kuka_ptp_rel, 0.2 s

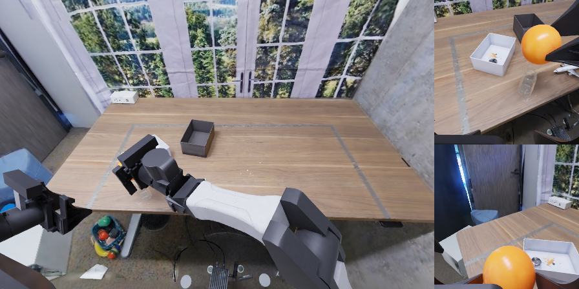R joints 57 126 96 21 0 0, 352 300 173, 53 83 -14, 84 -54 0, 73. L joints 61 91 68 -61 60 82, 248 439 133, 78 -38 -50, -43 -90 2, 73. Camera 17 32 637, 69 2 -72, 2 -100 -1

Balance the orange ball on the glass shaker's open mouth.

R: PTP_REL {A1 0.00, A2 0.03, A3 0.05, A4 -0.02, A5 0.05, A6 0.01}
R: GRIP(69.6)
L: GRIP(74.0)
